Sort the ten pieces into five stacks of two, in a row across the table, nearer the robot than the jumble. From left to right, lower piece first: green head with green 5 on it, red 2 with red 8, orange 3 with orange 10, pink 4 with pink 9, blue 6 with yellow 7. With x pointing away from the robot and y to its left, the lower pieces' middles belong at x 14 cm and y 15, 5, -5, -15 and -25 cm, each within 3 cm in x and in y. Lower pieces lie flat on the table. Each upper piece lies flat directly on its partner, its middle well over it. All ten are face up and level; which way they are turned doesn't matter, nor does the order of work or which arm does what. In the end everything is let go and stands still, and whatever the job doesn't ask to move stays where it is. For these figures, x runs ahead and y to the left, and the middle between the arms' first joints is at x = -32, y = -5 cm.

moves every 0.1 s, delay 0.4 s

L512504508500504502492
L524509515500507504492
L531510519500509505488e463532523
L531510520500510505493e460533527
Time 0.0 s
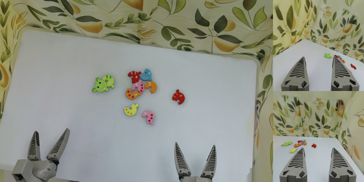C574 R550771277508537593600499492119e515728118 L426775290512539592594466502119e421729128

L533509519500511505500
L532509519500510504493
L530509520500509505493
L529509520500509505500
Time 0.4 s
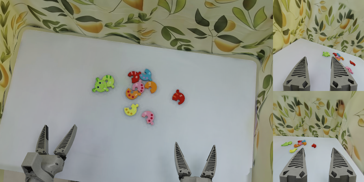C574 R550771277508537593600499492119e515728118 L434779295517540590596471494105e414737133

L529509520500509505493
L529509520500509505493
L528509520500509505500
L528509520500509505492
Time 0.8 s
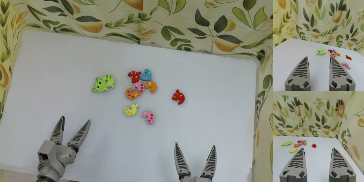C574 R550771277508537593600499492119e515728118 L447783302527542587595477481095e405749146

L529509521500509505492
L528508520501509505500
L528508520501509505493
L529510520500509505493
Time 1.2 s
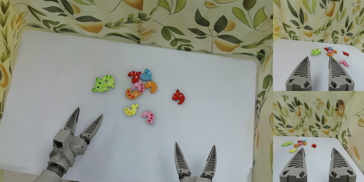C574 R550771277508537593600499492119e515728118 L458787309535545582594483469086e401759161

L527509520500509505500
L527508521500509506493
L527509521500509506493
L525507519501508505500
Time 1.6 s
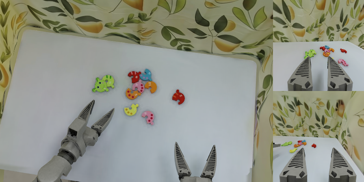C574 R550771277508537593600499492119e515728118 L470792316542547577590489458074e398765177

L515504513501505503500
L512503511500504502500
L513504510500504502500
L513504509500504503500
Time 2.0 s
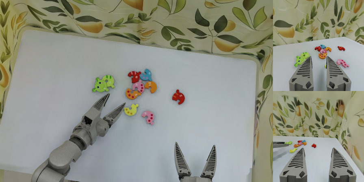C574 R550771277508537593600499492119e515728118 L482796323548551571585494447065e397768194

L510504508500504503500
L508503507500503502500
L506502505
L505502503500502501500
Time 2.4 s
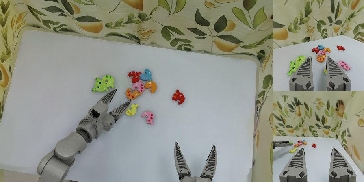C574 R550771277508537593600499492119e515728118 L488798327551552569581497442065e398768204

L505502503e496497510
L505502503500502501500
L504501504
L505500504500502501500
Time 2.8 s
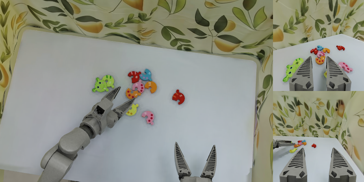C574 R550771277508537593600499492119e515728118 L491799330552553567579499439065e398767209

L505500502
L502500500
L502501498
L502501498
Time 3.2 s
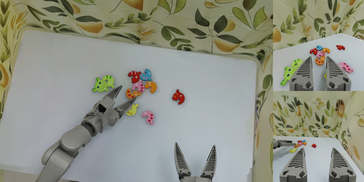C574 R550771277508537593600499492119e515728118 L492800331553554566578500437065e397767212

L502501498
L502501498
hold
hold
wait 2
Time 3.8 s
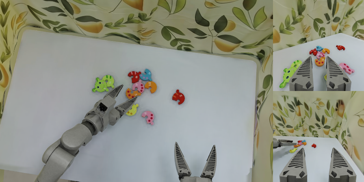C574 R550771277508537593600499492119e515728118 L493800331553554565577500437065e397766214

L504509503
L508517506
L505518508
L501517508
L500512506
L500509504
L499504503501499500476
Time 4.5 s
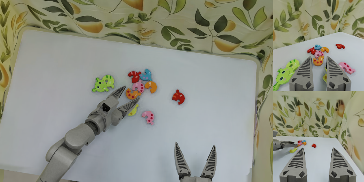C574 R550771277508537593600499492119e515728118 L496805332554555564577499436065e398767214

L498501503501499500476
L498500502501499500492
L498500502501499501493
L498500501500499501493
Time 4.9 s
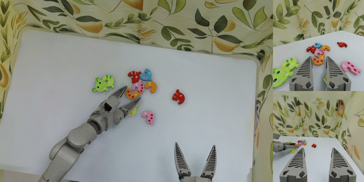C574 R550771277508537593600499492119e515728118 L496809333554555564577499436057e398767214

L498500501500500500493
L498493501500500500481
L498486501
L500474501
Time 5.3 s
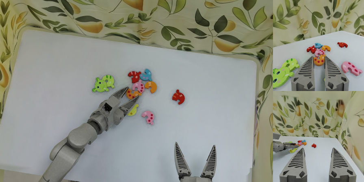C574 R550771277508537593600499492119e515728118 L496809333554554565577500436049e398767214

L501467502
L501477502
L500490502
L499497501
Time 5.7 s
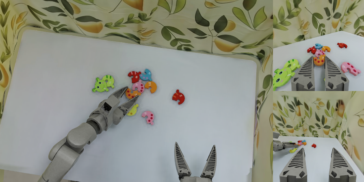C574 R550771277508537593600499492119e515728118 L496806333553555565577500436049e398767215

L500498501
L500498501
hold
hold
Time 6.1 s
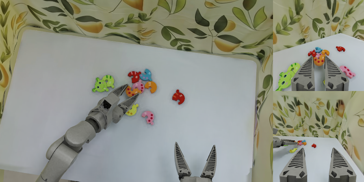C574 R550771277508537593600499492119e515728118 L496800333553554565577500436049e399767217

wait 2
L497500485
L494500471500501500490
L494504472
L493505471499502500490
L493504466
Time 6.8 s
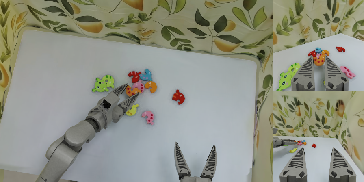C574 R550771277508537593600499492119e515728118 L496798333553554565577500436049e399767216

L493504461500502500490
L495503472
L494510474500502501490
L492515471
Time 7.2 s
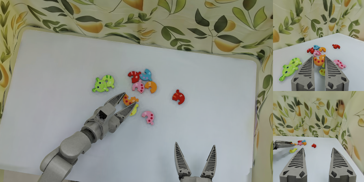C574 R550771277508537593600499492119e515728118 L493798322554554564576500435049e395766207

L494516474
L497518484
L497520493
L499518495
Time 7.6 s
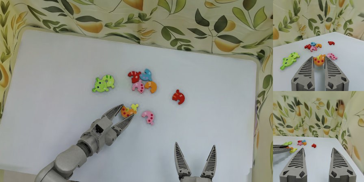C574 R550771277508537593600499492119e515728118 L491800311556554563575500434049e390765197

L501514496
L500508498500501500514
L500504499500501500514
L500502499500501500512
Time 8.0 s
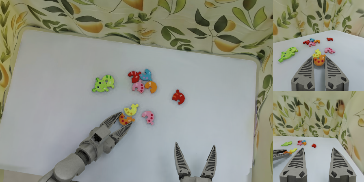C574 R550771277508537593600499492119e515728118 L490806306556554563575500433049e386763190

L501501498
hold
L501501499
hold
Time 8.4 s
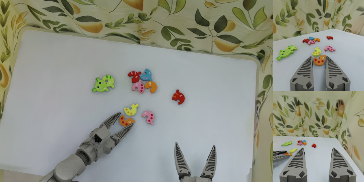C574 R550771277508537593600499492119e515728118 L489809305556554563574500433059e386762189

L500494499
L500486499
L498476497
L497469496
L498480498
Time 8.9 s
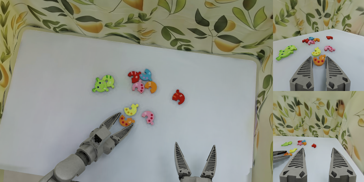C574 R550771277508537593600499492119e515728118 L490809305557554563574500433060e386762189

L500493500
hold
hold
R490508508499499500486 L486498498500497500500
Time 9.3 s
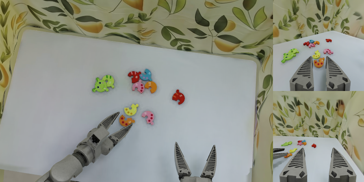C574 R550771277508537593600499492119e515729118 L489800304557554562574500433060e386762189

R479515516497498500486 L472497495500493500500
R483512514498498500494 L478500493500494500500
R484510515498498500488 L478501492500495499500
R479516517497498500488 L469499494501493499500
R476517521497498500494 L466499491501492499500
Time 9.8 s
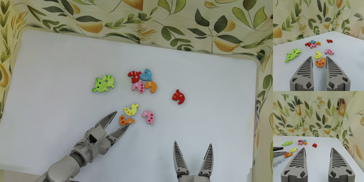C574 R547774279507538592600499493107e516731119 L485798304555554564576501435060e385761187

R485510515 L478500493500495500500
R485509515498498499487 L478501493500495500500
R479515517497498499487 L469499494501492500500
R476517521497498499494 L465499491500491499500
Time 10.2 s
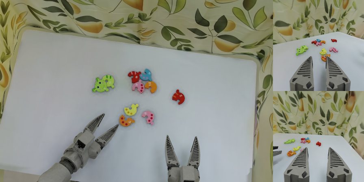C574 R538780285504542591600500496090e518740124 L473797302549552570582501442060e383757176

R486510515 L477500493500494499500
R486510515498498500487 L478500493500495499500
R480515518497497500487 L470499494501493500500
R478516520497498500494 L469499492500492499500
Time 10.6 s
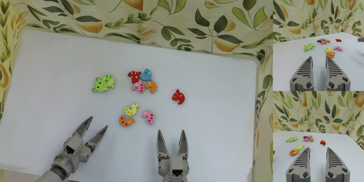C574 R530786291501546589600500499076e519748132 L462797300543551574586501450060e383752165

R486510515 L477500493500494499500
R489508513499499500500 L481499495500495500500
R488509512498499500500 L481499496500496500500
R488508511 L482499496501496500500
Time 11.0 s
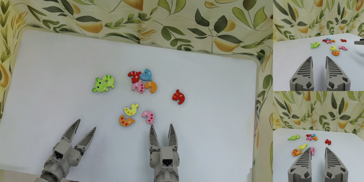C574 R522792298498549587600500502062e519755140 L451796298536550578591501458060e383746155

R492506509499499499500 L486500496501497499500
R494505507 L488501497500497500500
R494504506 L491501497
R495503504499500500500 L492500498500498500500
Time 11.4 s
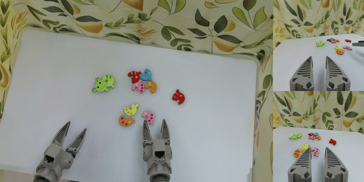C574 R516796302497552586600500504063e517759147 L443795296531550581593500464060e385742149

R497502504 L494500498
R498502504 L495500499
R497502504 L495500499500498500500
R497502504 L495500499
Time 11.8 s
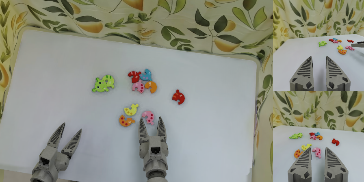C574 R513798305496553585600500505063e517761150 L439795295529549582594500467060e386739146

R498502503499500500500 L495500499
R499500502 L496499499
hold
hold
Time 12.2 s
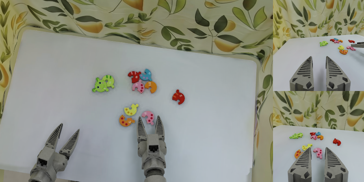C574 R511799306496553585600500505063e516761152 L437795294527549583595500469060e386738144

hold
hold
hold
hold
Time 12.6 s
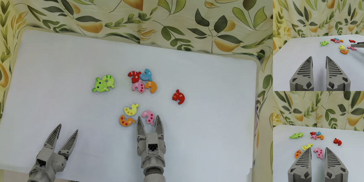C574 R511799306496554584600500505063e516762153 L436795294527549583595500469060e387738144

hold
R499509506
R498517512
R499520511
R499519507
R500514503
R500510502
R499505501501499500477
R499502501501499501477
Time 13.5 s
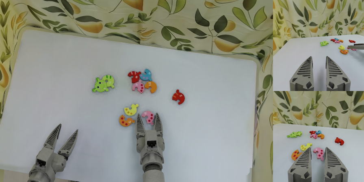C574 R511805310496554584600500505063e515763155 L436795294527549583595500469060e387738143

R500502499500500501490
R500503499499500500493
R500503499499500500493
R500503499499500500493
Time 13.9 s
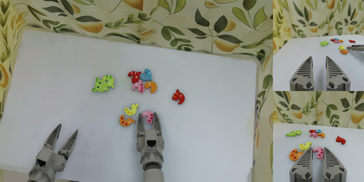C574 R510808311496553585600500505049e515763155 L436795294527549583595500469060e387738143

R500495498499500500481
R500488498
R500476501
R500468501
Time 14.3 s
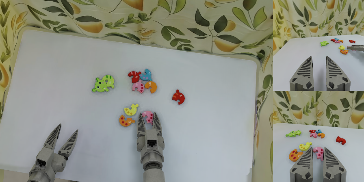C574 R511808311495553585600500505047e516763155 L436795294527549583595500469060e387738143

R501478502
R501492502
hold
hold
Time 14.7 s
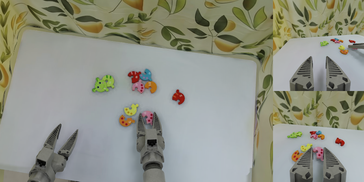C574 R510802310495554584600500506047e515763156 L436795294527549583595500469060e387738143

hold
R511498491501500500490 L513501509
R522497481502499500490 L525502517
R516500483 L519500515
R514501482 L518500516500500501500
R521498478501499501490 L525503518499501501500
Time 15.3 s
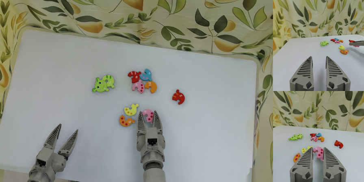C574 R511798310495554584600500505047e515763157 L437795294527549583595500469060e387739144

R525498474 L528502522
R513501482500498500490 L516500516
R512500482 L517500516
R520498479502499500490 L524503518499500501500
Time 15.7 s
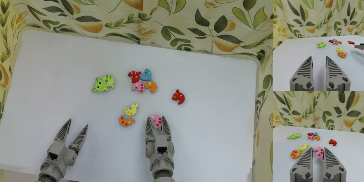C574 R520797304495552585600500506047e519761149 L446796300528550582595499469060e389748152

R524498475 L528502522
R513501482 L516499517
R513500482500498501490 L517499516500501501500
R520498478 L524502518
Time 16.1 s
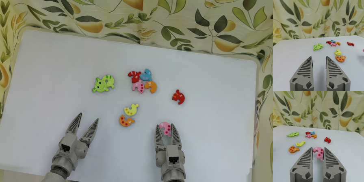C574 R528796297494551586600500507047e523756140 L456797306528550582595499468060e392756163

R524499474501498500490 L529501522
R513500483 L517500516
R503502492 L517500516499500501500
R499501498 L524502519
